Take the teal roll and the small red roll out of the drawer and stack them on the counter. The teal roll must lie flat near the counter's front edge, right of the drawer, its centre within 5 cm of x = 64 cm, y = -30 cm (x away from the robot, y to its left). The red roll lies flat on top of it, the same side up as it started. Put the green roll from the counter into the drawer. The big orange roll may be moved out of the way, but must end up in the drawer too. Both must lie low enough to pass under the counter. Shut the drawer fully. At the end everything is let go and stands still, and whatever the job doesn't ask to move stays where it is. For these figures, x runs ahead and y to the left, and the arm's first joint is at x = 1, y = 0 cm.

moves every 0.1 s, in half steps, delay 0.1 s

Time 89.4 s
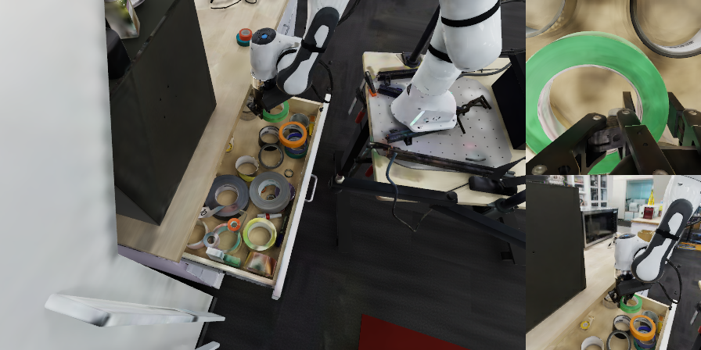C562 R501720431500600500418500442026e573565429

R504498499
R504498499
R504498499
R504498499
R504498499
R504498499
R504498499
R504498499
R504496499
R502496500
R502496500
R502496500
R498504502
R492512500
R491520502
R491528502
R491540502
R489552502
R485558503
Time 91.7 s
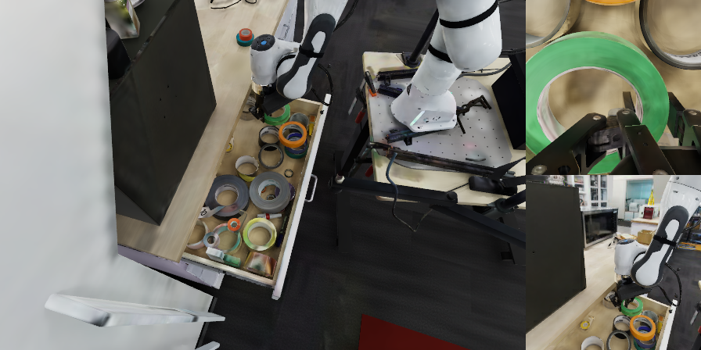C562 R503725431503600500419502442026e570569429

R485570505
R489558504
R489540506
R485524505501500506490
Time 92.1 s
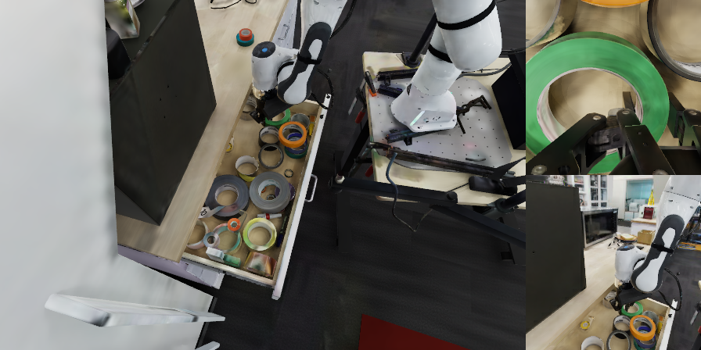C562 R504732431503600499419502442026e568573430

R483518504501500506490
R483516504501500506518
R485516505501500504518
R485516505501500504518
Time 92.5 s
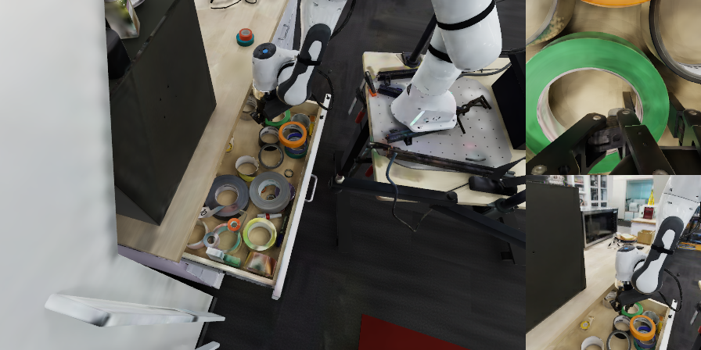C562 R504732431502600499419501442029e567573430

R485516505501500504511
R487516505
R491516504
R494512501
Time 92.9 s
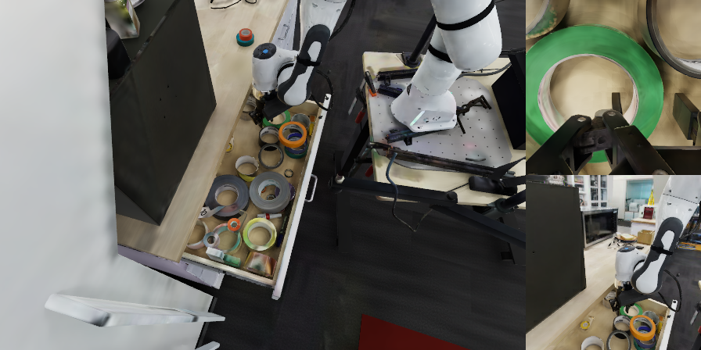C562 R503733431501600500419500442044e567574430

R496508499
hold
hold
R500496500
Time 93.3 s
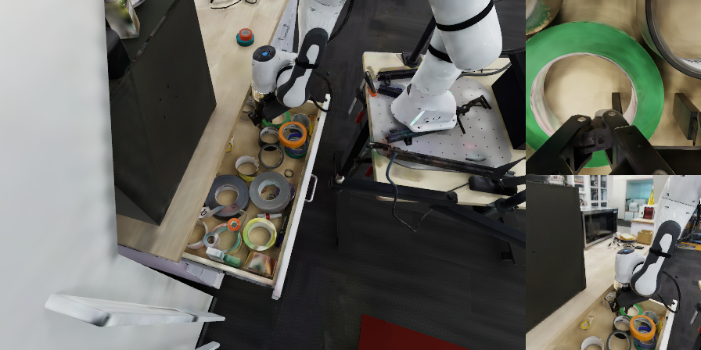C562 R502735431500600500419500442044e565576430

R502496500
R508482500
R515466499
R518434500
R523402499
R528366496
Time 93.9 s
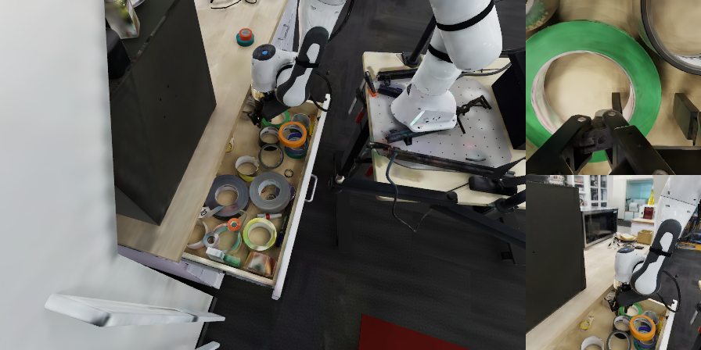C562 R501732431499600500419499442044e567574430

R534344493
R554350477500490498505
R572368460500478500505
R596394445502464500511
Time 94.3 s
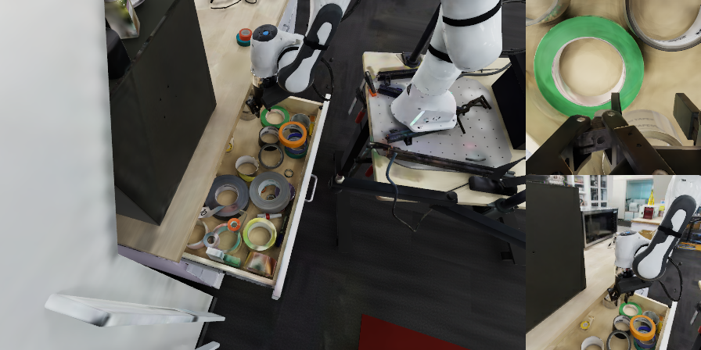C562 R500714431497600501420498440047e577562428

R610412438503454503507
R609424440505454503512
R600432446505458505507
R585440457503464505505
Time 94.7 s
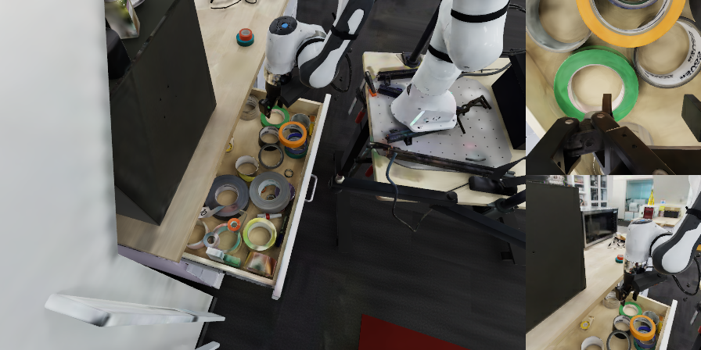C562 R511703421495600502433498426060e589552425

R565454473503472505500
R562448468503466507506
R565442457505460507506
R555450465503466507505
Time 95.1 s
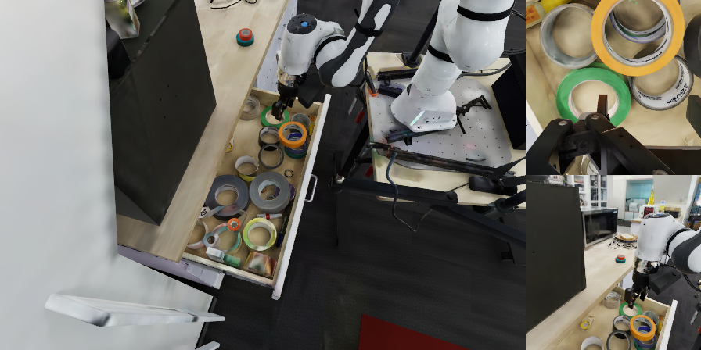C562 R519697415493600502445498417067e598546423

R543460479503478505500
R529474496503488503500
R520484504502492502500
R515490505502494500500
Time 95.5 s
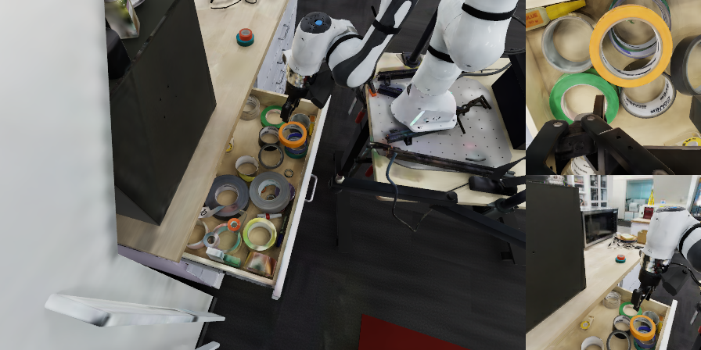C562 R523693411491600503453498412069e605543422

R513492505
R511492504
R509492504
R505494503
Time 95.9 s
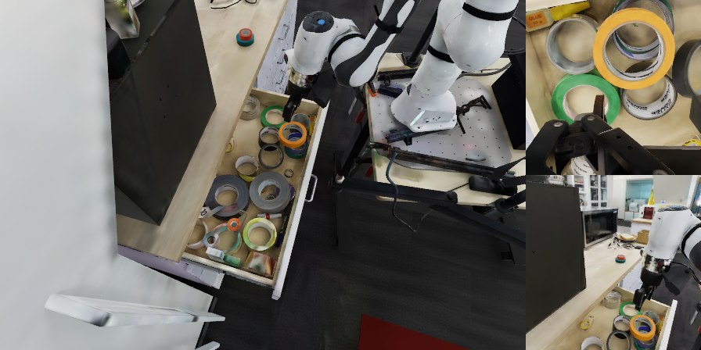C562 R525692411491600503455498411069e607543421

R502496502
hold
hold
hold
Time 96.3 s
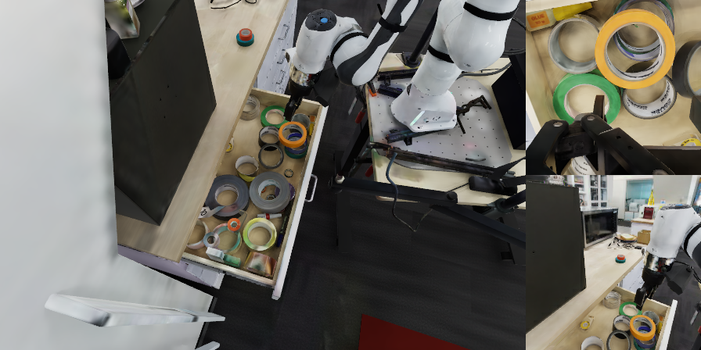C562 R525691411490599503456498410069e608542421

hold
hold
hold
hold
R510506473500498500487
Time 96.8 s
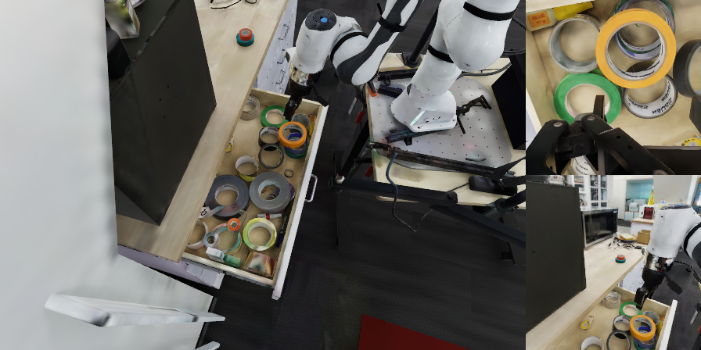C562 R525691411490599503456498410069e608542421

R522508445502496502487
R531512421501494504490
R528510428
R533510423499498504488
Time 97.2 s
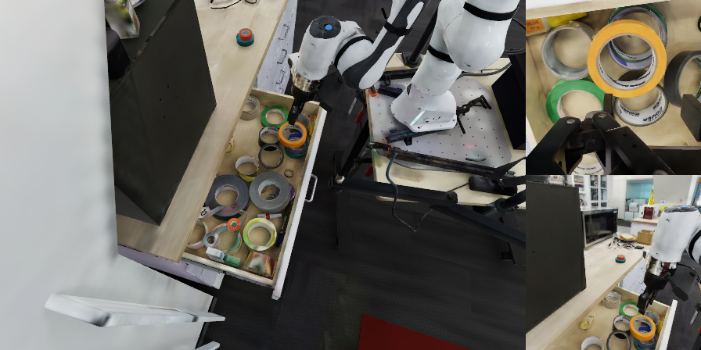C562 R528692405490599504459500409056e608542420

R535508422499498504487
R539510412501498506487
R532508425
R535508424499500506488
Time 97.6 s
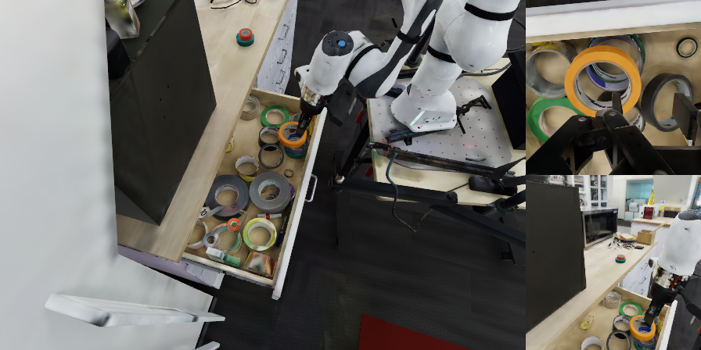C562 R533694395488599505463500407043e609542418

R536508420499500506487
R541510413499498506490
R535508424
R535510422497500503488
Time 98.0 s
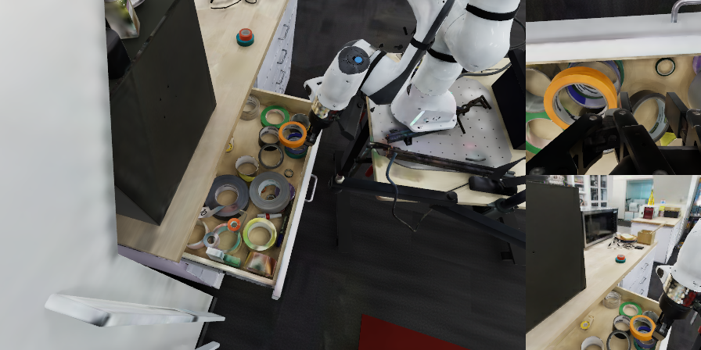C562 R538695384486599506465501406030e609542416

R536512418497498503488
R542516411499498504491
R535516424
R532520419500500502486
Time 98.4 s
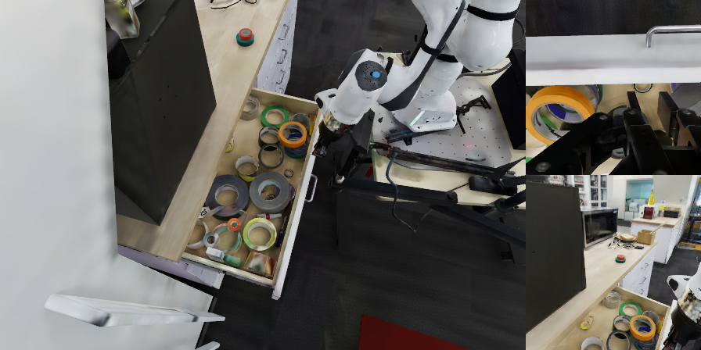C562 R544695374483598506468500405018e610543413

R528524416500498502486
R530530408502498502488
R523528423
R517548432502500500495
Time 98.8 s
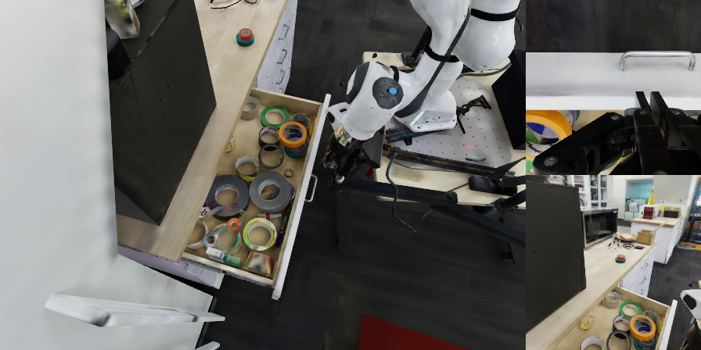C562 R550697363481598505471499404004e607544410

R511568441
R510588443
R505578456
R501590465
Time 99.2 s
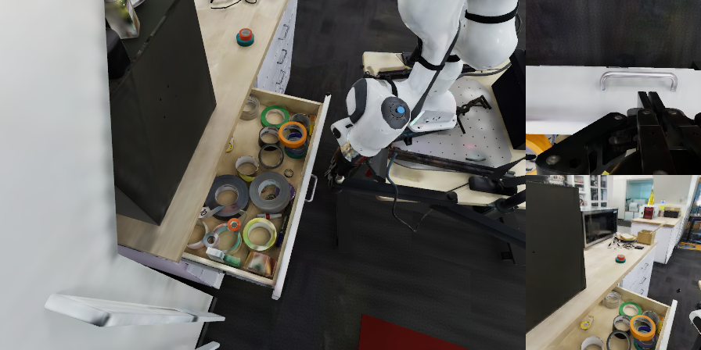C562 R553704355480598505473499404000e601548406

R497596477
R496608483
R497592483
R494598482
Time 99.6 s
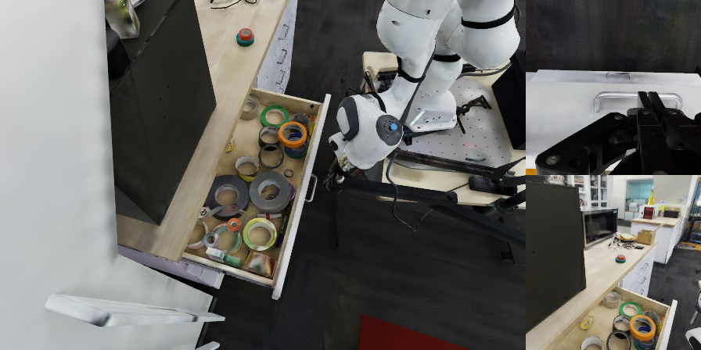C562 R553715354480598507473501404000e591555400

R489600483
R489588483
R484574490
R478556497
